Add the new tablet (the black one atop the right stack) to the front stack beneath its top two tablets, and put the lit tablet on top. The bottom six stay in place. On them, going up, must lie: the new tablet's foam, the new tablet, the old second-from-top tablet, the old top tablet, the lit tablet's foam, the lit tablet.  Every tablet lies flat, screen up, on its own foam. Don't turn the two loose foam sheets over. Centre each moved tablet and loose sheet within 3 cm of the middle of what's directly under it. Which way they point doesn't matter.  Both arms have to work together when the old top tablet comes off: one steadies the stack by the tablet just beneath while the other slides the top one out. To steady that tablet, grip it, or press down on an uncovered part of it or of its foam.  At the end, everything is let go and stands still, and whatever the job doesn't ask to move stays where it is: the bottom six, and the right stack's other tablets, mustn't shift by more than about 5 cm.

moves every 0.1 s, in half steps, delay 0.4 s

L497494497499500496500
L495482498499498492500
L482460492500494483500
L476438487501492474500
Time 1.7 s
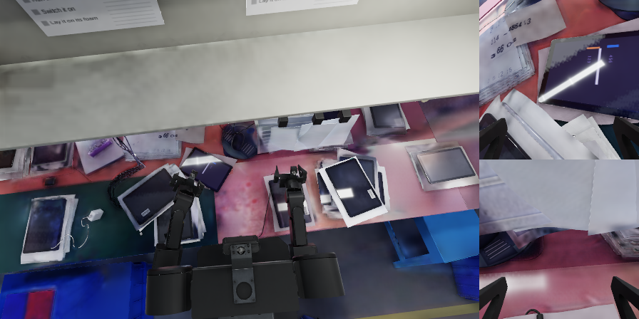C569 R552776354495535594600501505100e570776235 L435782342493564576588540474099e414770234

L463420481502490471500
L459414477501490468500
L448418464502494471500
L442426453504498477500
L424452428500506489500
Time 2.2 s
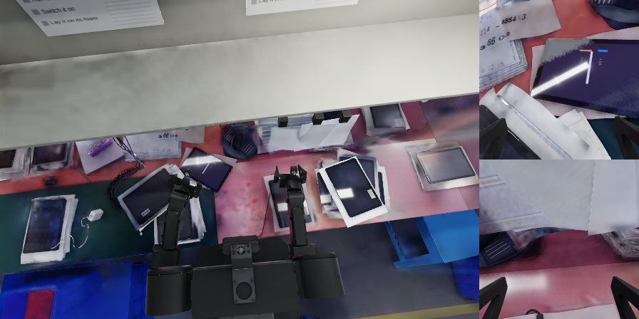C569 R552776354495535594600501505100e570776235 L434775339505569572595519475099e412769231

L420472410501512497500
L407486398500516504500e410412377
L410488394500520506500e420398374
L407492398499518509500
L409498403498516505500
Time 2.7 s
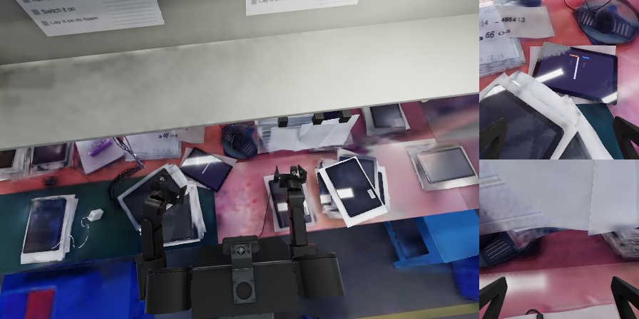C569 R552776354495535594600501505100e570776235 L422762324524567571595498470099e402761219

L417506420495510504500
L425504436495506504500
L451500460498504501500
L463504473496502501500
L479500489
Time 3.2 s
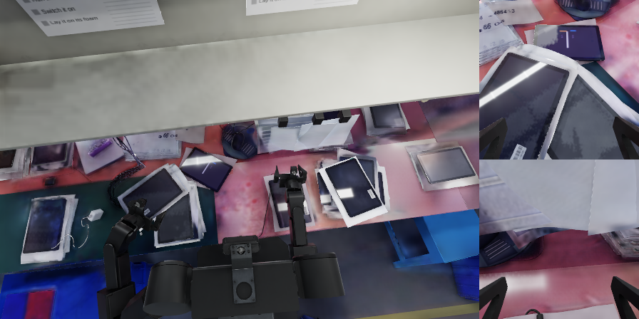C569 R552776354495535594600501505100e570776235 L404759298537566565587500450099e389741194

L484500497
L492500501
L492500501
L492500501
L492500501
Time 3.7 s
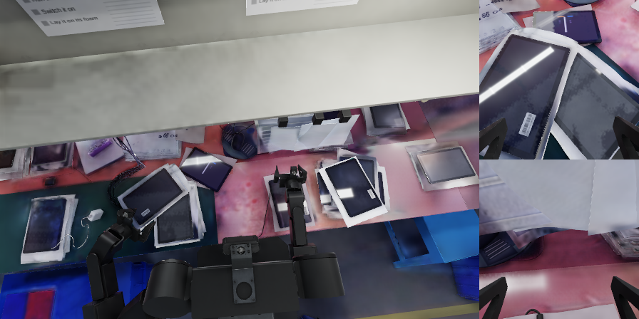C569 R552776354495535594600501505100e570776235 L399759294539567563585499448099e387735188

L494500500
L496500500
hold
hold
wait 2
R497498499501498497500 L497502499501498497500
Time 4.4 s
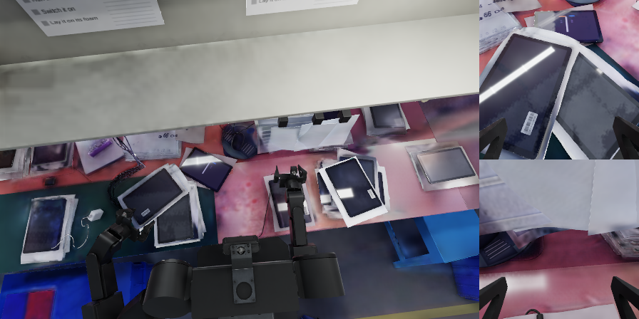C569 R552776354495535594600501505100e571776234 L398759294538567563586499449099e387734188

R494498496505494496500 L497502497500496494500
R488496490509488490500 L492508490496490482500
R483500483511484483500 L488512485495486474500
R474504471517476477493 L478520480493480464492
R467500467522470473493 L477524477492476456492
R465500464522468468491 L470532471489472453490
R463496463523466470500 L470532471488472451495
R458496462523466470493 L472532470488472451492
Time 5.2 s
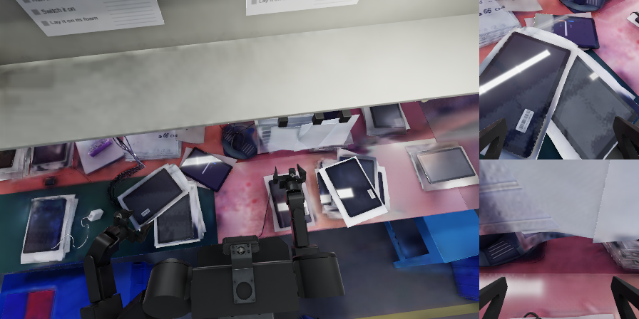C569 R549774352488524596598490515097e576774233 L397758292545561565588484455096e387733186

R461496463525466470500 L472534470488472451495
R458494462525466470493 L478538468487474452492
R463498463525466470500 L478538468487474452495
R460496461525464470493 L480536469488476451492
R460498461524466468500 L479536467488476449495
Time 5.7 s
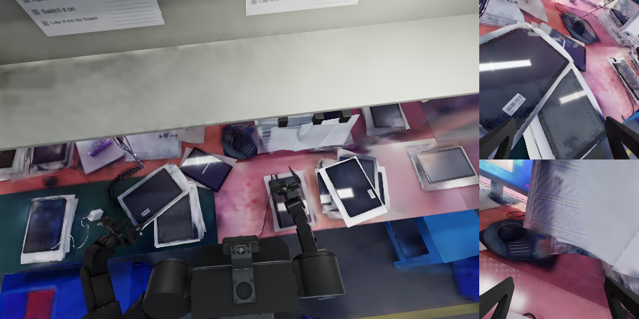C569 R540771344463506593582455536083e589769230 L388762286552543574578441479079e390731181

R460496461525466470493 L479538467488476449492
R459492464526466471500 L479538467488476451495
R462490465526466471493 L482536468488474451492
R460484468528466471500 L482536468488476451495
R461480470530464472493 L490540474491482459493e555552493
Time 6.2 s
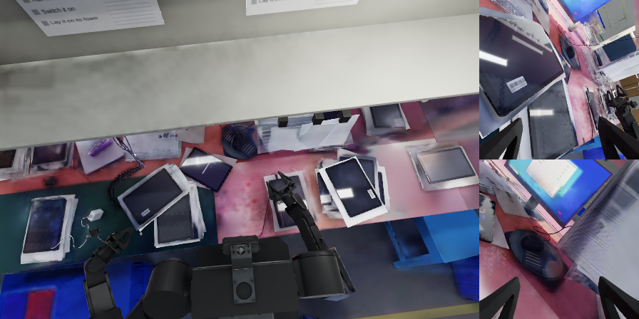C569 R531770336440500580556429542073e600763232 L382766281551527581551414496068e393731178

R460480468530464472500 L493548481496484465500e565570502
R460486468530466472493 L490550502512480468494
R458484466528464473500 L496566506512488474500
R446492462527462475492 L500578513512492481495e551590558
R436496460530462478494 L511586513511496483500e560596565
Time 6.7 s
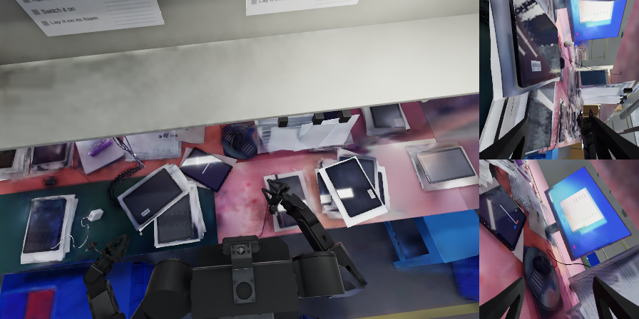C569 R522769327418503557519407532061e608758240 L377775274544515589513401510055e400738178

R421512452525462487490 L504562516514490486500
R411522450520460491494 L500542511508494493500
R397536452515462499490 L500518506
R392546456510466505494 L503508509
R396558459503472508491 L506500511e517518513
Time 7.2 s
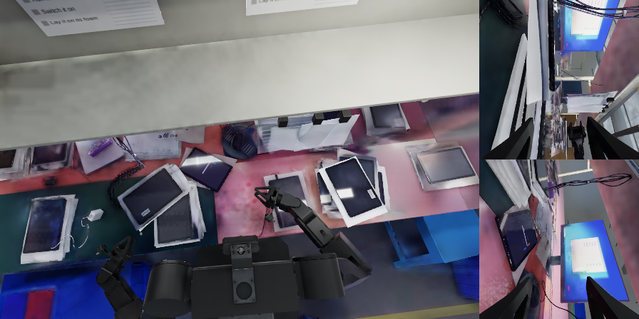C569 R509768318406509532494401511049e608757249 L377790275541502591501400502049e410753185

R401560462499474509495 L506498511e519518512
R419554472498480507494 L503498509
R433546480500484504500 L506502500
R459534487500488500500 L504500500
R472524493498492501500
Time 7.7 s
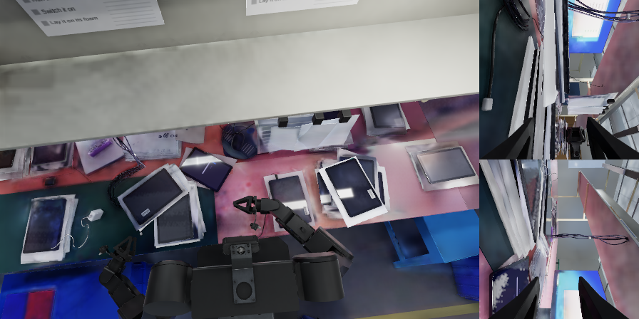C569 R483778306400501502499400500033e594764258 L376792276541501591501400500049e411757189

R487512499
R491508499
R493502498
R496500500
R496500500
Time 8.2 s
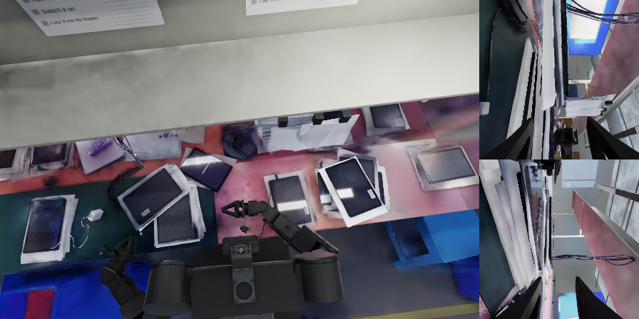C569 R475783303400499495501400500031e586768261 L377792276540500591500400500049e413758189

R496500500
R496500500
hold
hold
hold
hold
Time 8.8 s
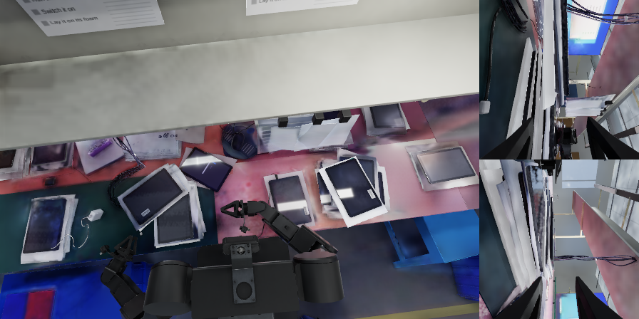C569 R475784303400499495501400500031e585768262 L376792276540500591500400500049e413758190

L503500508
L507500514
L512502526500500500506
L515502531500500500506
L519502534501502497505
L521502533
L519502534
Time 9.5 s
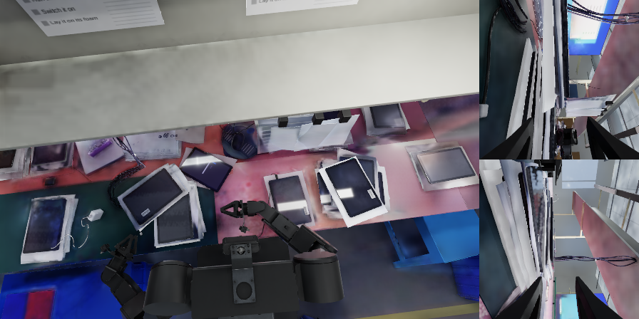C569 R475784303400499495501400500031e585769262 L377792278540501592501400500051e413759191

L521500535
L521500535
L521500535
L521500535
L521500535
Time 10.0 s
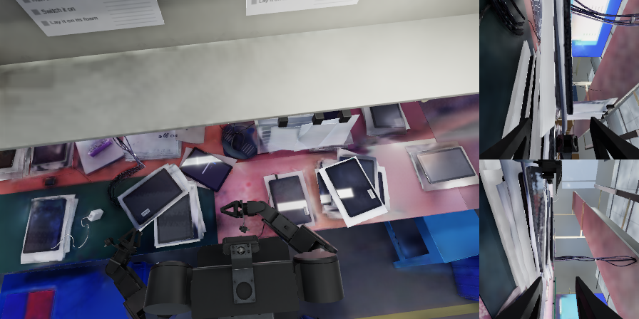C569 R475784303400499495501400500031e585769262 L381792286540500592500400500055e414761194

L519500529
L515502524
L509502514
L507502506
L505502502
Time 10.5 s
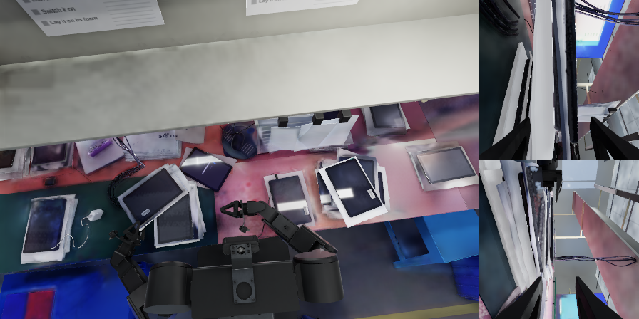C569 R475784303400499495501400500031e585769262 L384792293540500592500400500055e415763197

L504502500
L506502500
L504500500
L502500499498500501460
L501502497498500501460
L501502497500500500460
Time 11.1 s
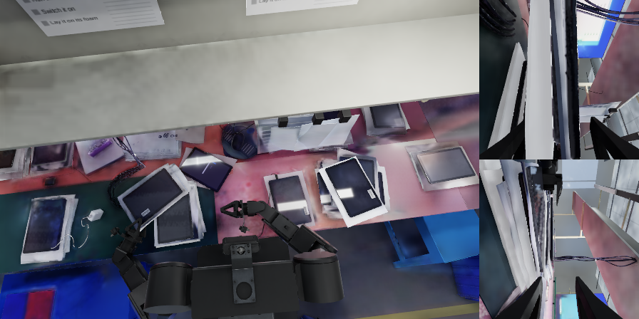C569 R475784303400499495501400500031e585769262 L385792295541499591500400500055e415763198

L499500498500500500477
L499502498500500500477
L499502498500500500477
hold
hold
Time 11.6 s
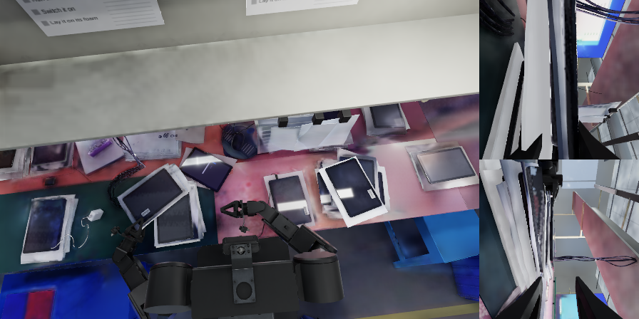C569 R475784303400499495501400500031e585769262 L385792296540500591500400500024e415763198

L500496496
L504492492502500499490
L508488480e518502485
L511484471504500499490
L518484457
L522484449
L524484442
L526484444
L528484447
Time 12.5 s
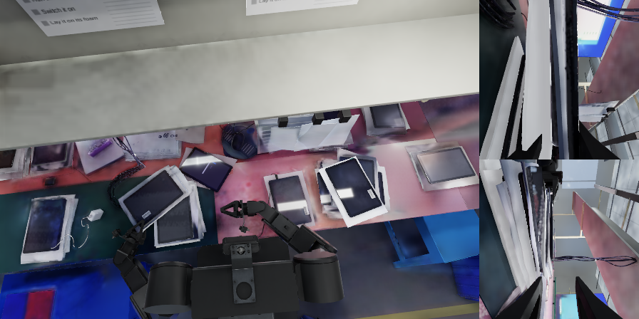C569 R475784303400499495501400500031e585769262 L388792290540499592498400500024e419763194

L530484448
L533484450
L536484453
L539484456503498503490
L544484458
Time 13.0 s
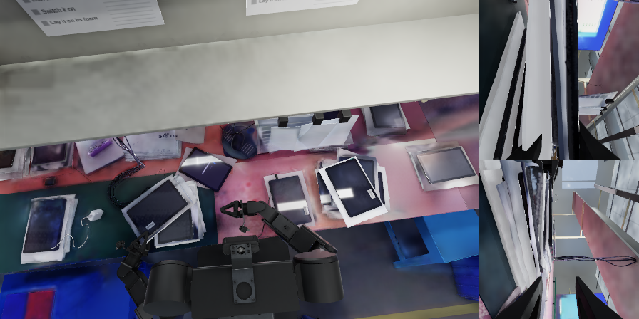C569 R475784303400499495501400500031e585769262 L394792278540499592498400500024e426760185

L546486462
L544486465503500503490e531476463
L536488472e521478469
L532490478501500502490
L521498492
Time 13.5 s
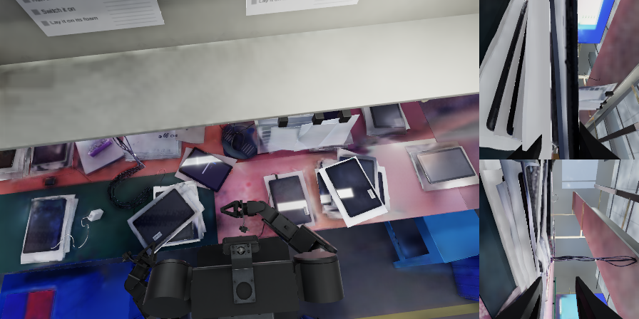C569 R475784303400499495501400500031e585769262 L405791267538499592498400499024e436757176

L514504497499502503490
L506502500e487492494
Le487492494
L506502498
hold
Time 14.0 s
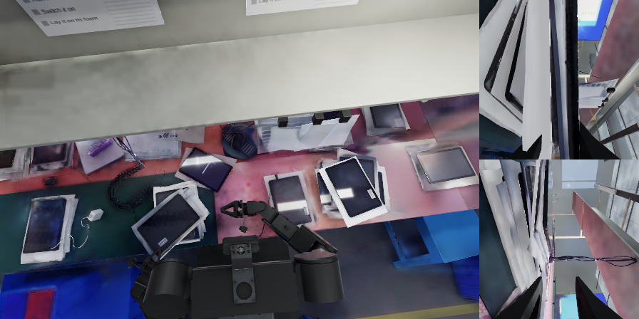C569 R475784303400499495501400500031e585769262 L409792263537499593500400499024e440754172

hold
hold
hold
hold
hold
hold
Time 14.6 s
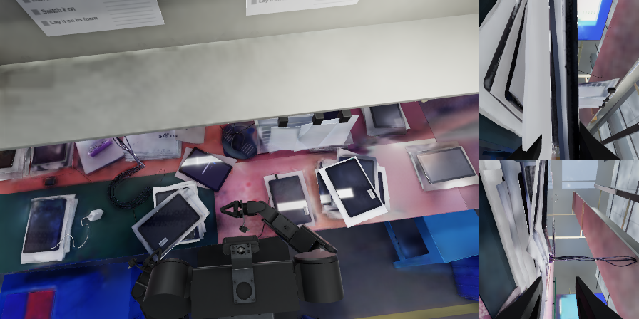C569 R475784303400499495501400500031e584769262 L410792263537500593500400499024e439754171

R494506500 L500500500500500500523
R489512500 L500500500500500500523
R475528501499496498500 L499500498500500500521
R467540502499494498500 L491498499500496500505
R462546506499494498500 L489498493
R463550505 L489498487
R467540502 L481498471e484482485
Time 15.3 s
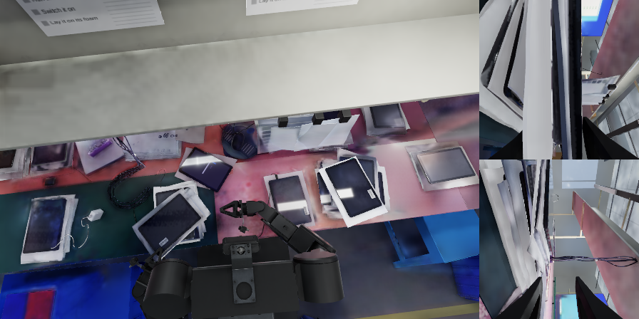C569 R472786303400499493501400499031e581770263 L411792263539500592500400500045e439753171

R470528498497498497500 L477500460e480478482
R473512497 L476508451
R474504499 L477508455
R473502497 L474506458498496501493
R473502495 L469502456498494501493
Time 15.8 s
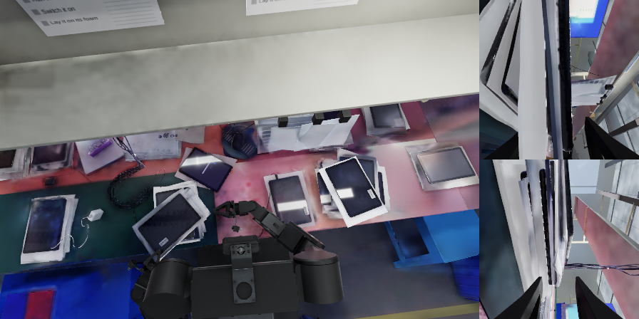C569 R463794303401499490500400500031e572771266 L409791257539499592500400499045e438751169

R473502497 L468498460498494501483
R474500499 L470496464496494501487
R478502498 L473494472498494501487
R482502496 L477496479498494501494
R490502497 L485500488
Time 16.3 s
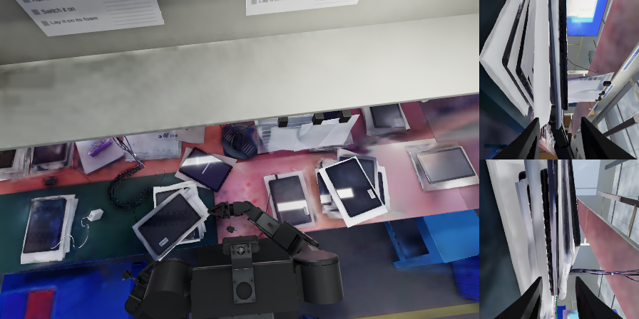C569 R458794302401499489501400500031e568772267 L405791249538499592499400499032e436748166

R496502500 L489500493
L490500495
L490500495
R498502501500500500468 L490500497
R498502501500500500468 L493502498
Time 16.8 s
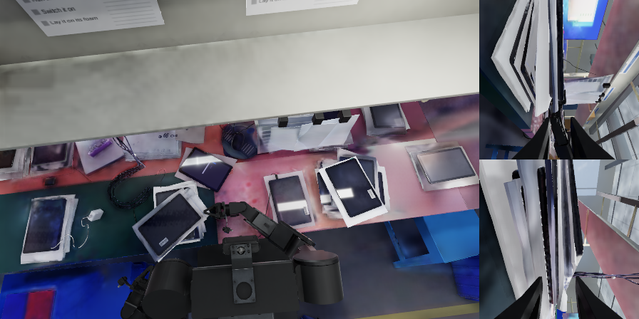C569 R454794302401499489501400500031e565772268 L402790245536500593500400500019e435745164

R500506500499500498482 L496500500
R504510499497502499489
R504512499497502499489
R504510499497502499489
R503508501
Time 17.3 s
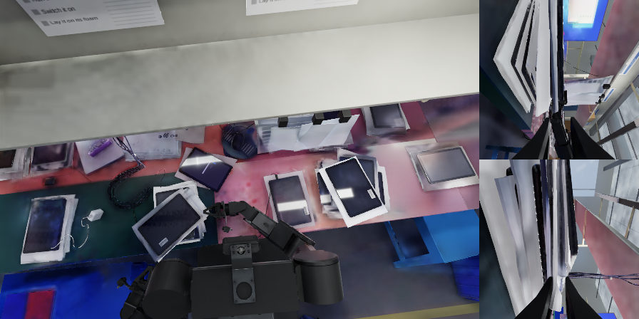C569 R454793302401498489502400499012e564772268 L402790244536500593500400501019e435745164

R503508501
R503508501
R503508501
R502508499
R503508501
R503508501
R503508501
R502508499
R503508501
R503508501
R503508501
R503508501
R502506499 L502500506
R502504499 L502500512500502500500
R502504499 L507500519
R502502499 L512500526
L516500532
L521496539504504500500
L523494540506504500500
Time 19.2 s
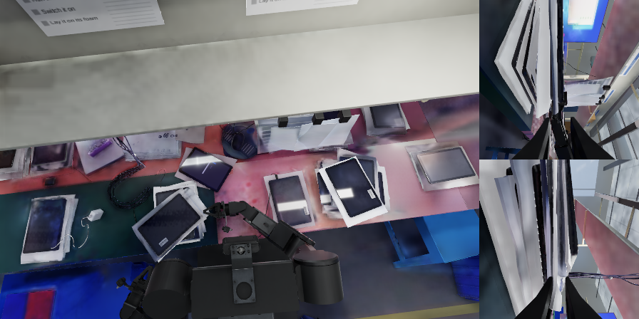C569 R454793302401498489502400499012e564772268 L401790245535501594500400501019e435746164

L523494539
L525496538
L526496537
L526496537
L526496537
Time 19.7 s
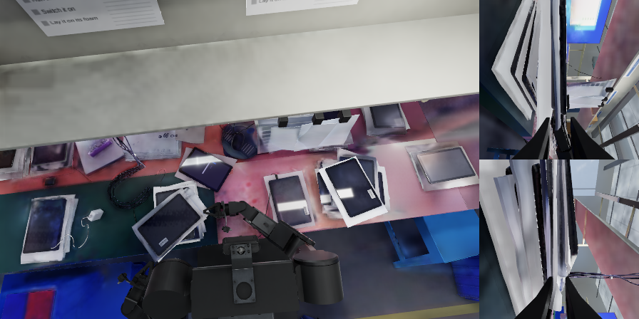C569 R454793303401498489502400499012e564772268 L402790250535502594501400502019e435747166

L527496533
L526496529
L523498521
L521498516
L519500512
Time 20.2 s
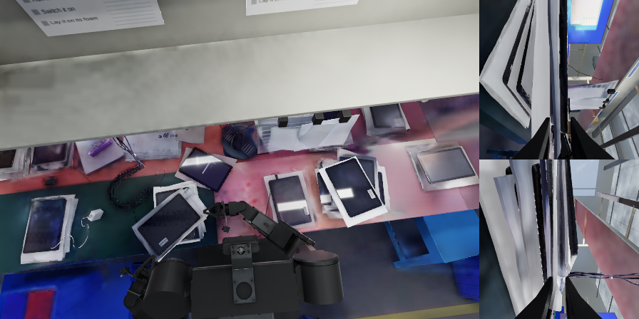C569 R454793303401498489502400499012e564772268 L404790257535502594501400501018e435749167

L519500512
L516502509
L513502506
L508504505499502498482
L508504504499502498482
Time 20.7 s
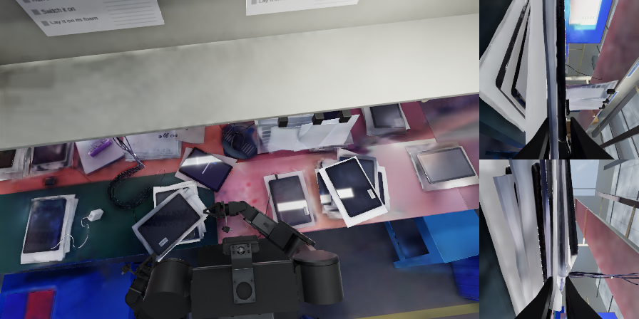C569 R454793303401498489502400499012e564772268 L405790258535501594501400500018e435750168

L503500501500500500489
L502500499500500500489
L502500499500500500489
hold
hold
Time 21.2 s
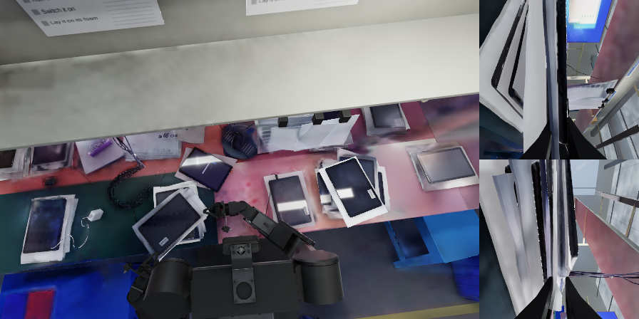C569 R454793303401499490502400499012e564772268 L406790259536500593500400500012e435750168

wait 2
L493500498
L483500495
L464498490
L445498484
L423498481
L410496480497492503490
L400494483498490505490
L396494485500488504490e465506519
L387492493500484504490e465512528
L378490498500478504490
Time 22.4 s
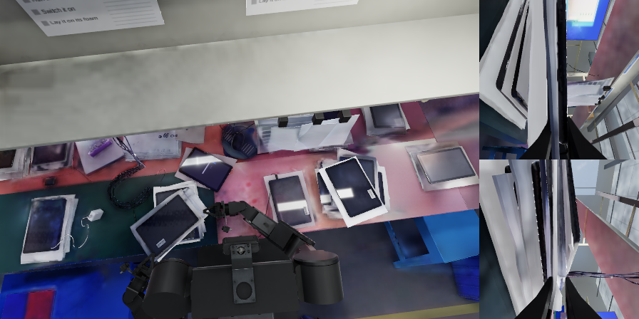C569 R453793303401499490502400499012e564772268 L399790257538499593498400500012e431750170

L375486497500480504490
L375484497500482504490
L382476498500482504490e466514536
L392466501500484504490e476516534
L407440502505482507490
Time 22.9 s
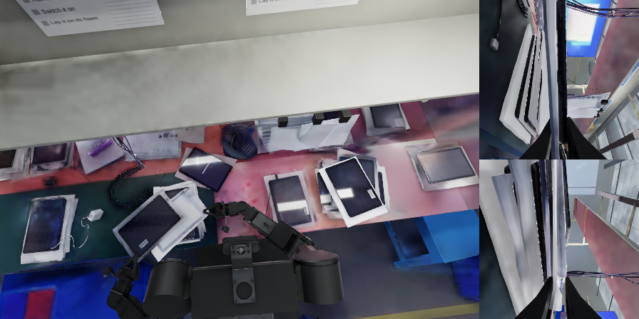C569 R453793303400498490502400500012e564772268 L377790256528500596498400501012e423753176

L420424497503486508490
L435394503504492511490
L444374505505496513490e490488491
R501500502500500500514 L453376506506498515490e497498499
R501500502500500500513 L459380511510496516490
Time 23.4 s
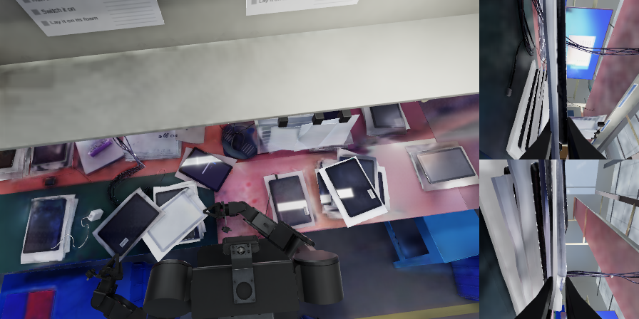C569 R453793303400498490502400500012e564773268 L360785257516502599493400503012e419754180

R501500502502500499511 L471406513510496511490
R500492504 L477428506507500512490e493504509
R491490505 L477446502504500511490e495510517
R486492503 L477452502508498510490
R477494500 L484458504508498510490
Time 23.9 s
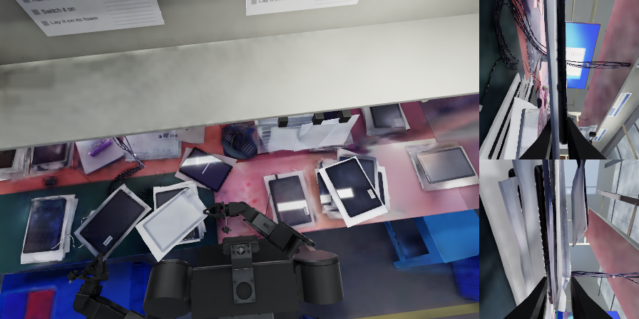C569 R454794302400499490501400501023e564773268 L355770259514502599495400503012e418753178

R470494498 L487466499505498509490
R467494497 L487466499505498509490e498508511
R473494501 L485468499505498509490e499510513
R485496506 L488472502507498506490
R491496505 L494484502
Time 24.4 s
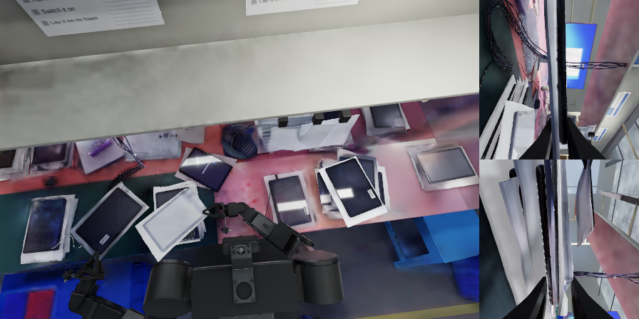C569 R451794301400499490501400501023e563773268 L353767259514503599496400503012e419754180

R495496504 L496492500
R496496506 L496492500
R495496504502498499477 L496494501
R495496504502498499476 L499496503
R499504503499500498488
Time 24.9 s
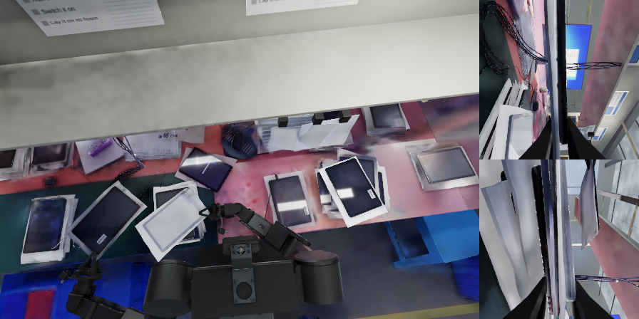C569 R449794301400499490501400501023e560773268 L352764258513501599499400501012e419755181

R502506499499500498489
R502506499499500498489
R502504499
R500504500
hold
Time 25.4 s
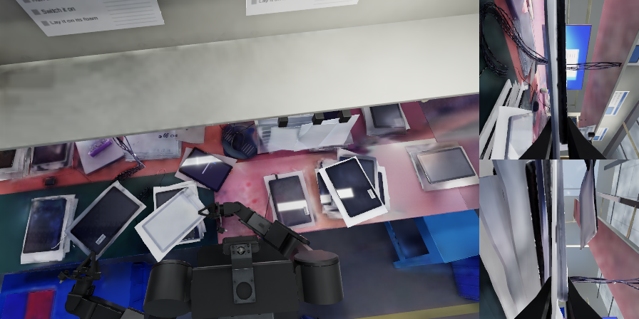C569 R448793301401499489502400499012e560773269 L352763259513501599499400501012e419755181

hold
R502498499
R504492499
R506474498
R509460497
R512460498
R509458497502500506490
R501462497503500508490
R499464498503500509490
R497466497502498510490
